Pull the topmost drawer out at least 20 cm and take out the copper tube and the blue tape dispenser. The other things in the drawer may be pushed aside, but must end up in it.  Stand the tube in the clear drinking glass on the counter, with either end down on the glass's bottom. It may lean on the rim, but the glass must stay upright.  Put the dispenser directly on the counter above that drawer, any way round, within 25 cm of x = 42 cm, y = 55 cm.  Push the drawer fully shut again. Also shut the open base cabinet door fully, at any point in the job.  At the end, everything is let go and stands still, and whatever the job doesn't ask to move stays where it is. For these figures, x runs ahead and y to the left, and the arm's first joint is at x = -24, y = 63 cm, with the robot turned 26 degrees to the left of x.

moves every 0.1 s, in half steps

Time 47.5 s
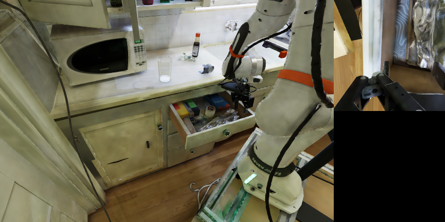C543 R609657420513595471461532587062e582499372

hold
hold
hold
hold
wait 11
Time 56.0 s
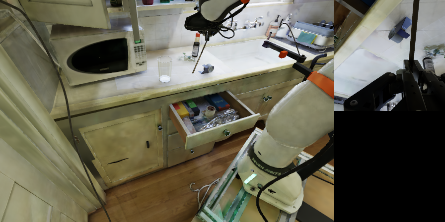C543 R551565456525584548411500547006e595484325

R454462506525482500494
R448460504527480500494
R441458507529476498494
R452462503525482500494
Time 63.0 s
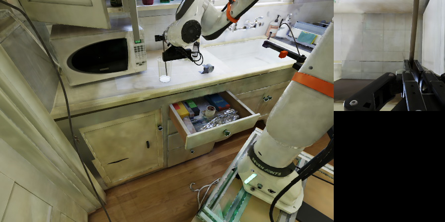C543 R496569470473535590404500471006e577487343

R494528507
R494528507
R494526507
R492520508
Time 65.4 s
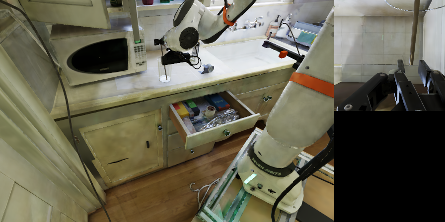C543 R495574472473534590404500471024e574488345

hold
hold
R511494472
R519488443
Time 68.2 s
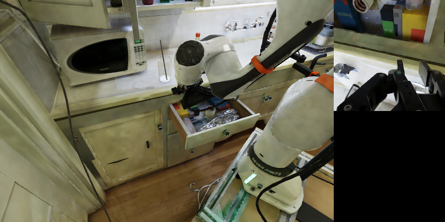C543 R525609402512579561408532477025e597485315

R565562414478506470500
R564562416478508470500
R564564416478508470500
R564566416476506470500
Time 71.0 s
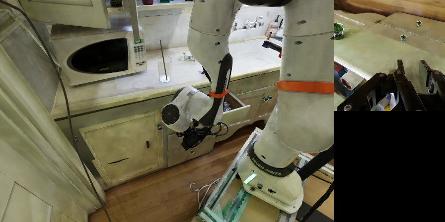C543 R534663392535580549422554469025e549500353

R468490638534486495500
R466488638533486497500
R466488638533484497500
R466488640533484497500
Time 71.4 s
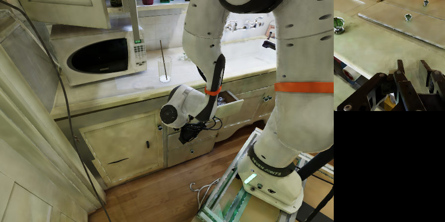C543 R529663406531575559423556469025e545503356

R464486639533484497500
R464486639533484499500
R464486637531486499500
R465484636527488498500
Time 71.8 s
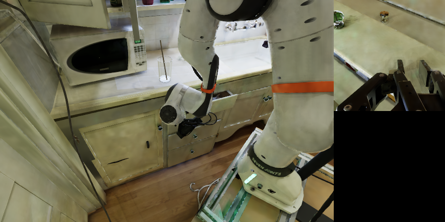C543 R524663420526569568425558470025e542507359

R473484607523492497500
R475484601519496498500
R479484592515496497500
R481484584513496497500
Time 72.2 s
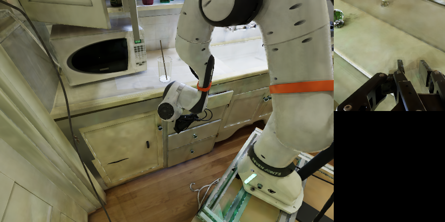C543 R521663429525566571424559472025e541510362

R484484576512496494500
R486484569510496494500
R490484563510496494500
R491484557509496496500
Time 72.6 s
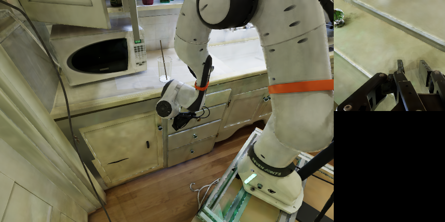C543 R519663434525565572424559473025e540512364

R492484554507496495500
R494484554507496495500
R494484554507496495500
R490484559507496495500
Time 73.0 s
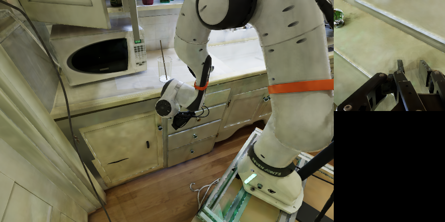C543 R519663435525565571424559472025e540512364

R489482565509496496500
R486482569509496496500
R486482569509496496500
R486482569511496496500
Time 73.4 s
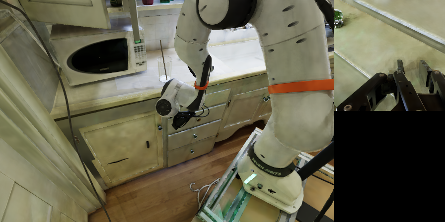C543 R519664435525566571424559472025e541512365

R486480569512496494500
R486480569512496494500
R488480569512496494500
R488480569512496494500
R486480569512496494500
R488480569512496494500
R496474544512496494500
R506466518512496494500
R514458493512496494500
R524450469512496494500
R532432442505500497500
R541418419496504499500
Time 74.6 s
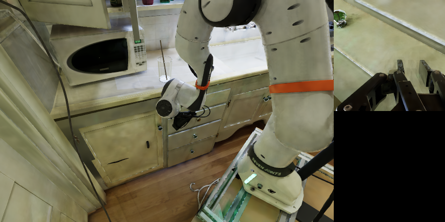C543 R519661432524566571425559471025e543509362

R544394416485512503500
R545376420472518504500
R542366425464520506500
R542362432459520507500
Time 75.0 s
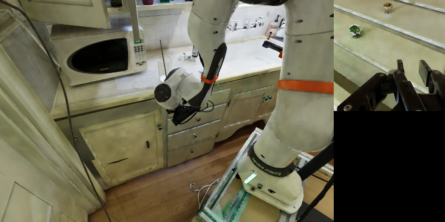C543 R521648422528576559419552471025e554498354

R545366430457520507500
R548372427457518507500
R543410438469512503500
R538448451482504500500
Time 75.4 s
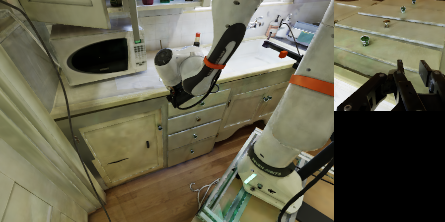C543 R522630416527587541414541470025e570488343

R539480464491500496500
R538500468494500492500
R535506473495502493500
R530504478495502493500
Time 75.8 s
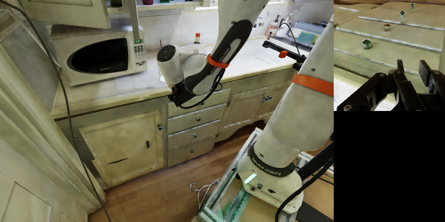C543 R524630414528588539414541469025e573487341

R524498483497500493500
R518494492
R511492496
R504494499
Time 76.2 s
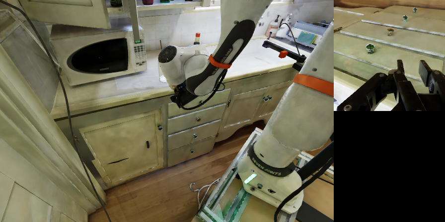C543 R527629412530588538415542469025e574487340

hold
hold
hold
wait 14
R497500503
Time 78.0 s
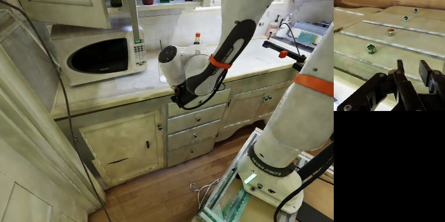C543 R527629412530587538415543469025e574487340

hold
hold
hold
hold
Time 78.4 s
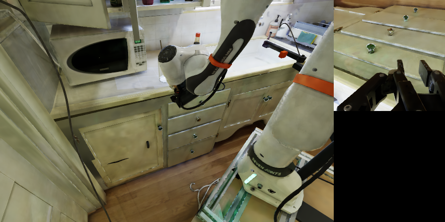C543 R527629412530587538415543469025e574487340

hold
hold
hold
hold
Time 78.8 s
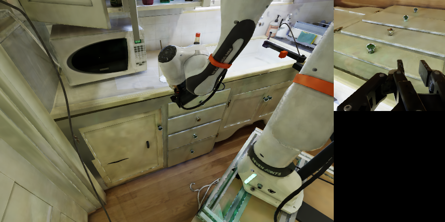C543 R527629412530587538415543469025e574487340

hold
hold
hold
hold
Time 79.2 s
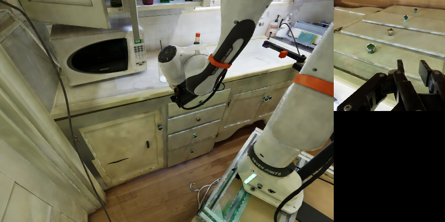C543 R527629412530587538415543469025e574487340

hold
hold
hold
hold
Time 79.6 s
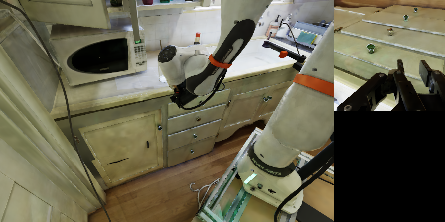C543 R527629412530587538415543469025e574487340

done
